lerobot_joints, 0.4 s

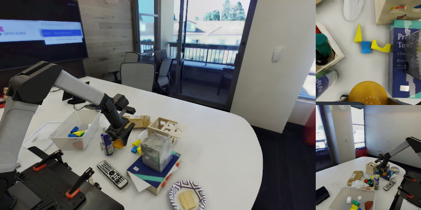R joints -8 124 81 -27 1 -4, 427 -65 147, 35 -7 -94, -7 -100 5, 69. Camera -14 -529 654, 79 43 -44, 48 -88 0
{"j1.pos": -7.8, "j2.pos": 123.7, "j3.pos": 81.0, "j4.pos": -26.7, "j5.pos": 1.3, "j6.pos": -4.4, "grip.pos": 93}

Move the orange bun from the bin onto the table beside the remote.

{"j1.pos": -8.5, "j2.pos": 131.4, "j3.pos": 78.0, "j4.pos": -15.9, "j5.pos": 0.4, "j6.pos": -4.9, "grip.pos": 84}
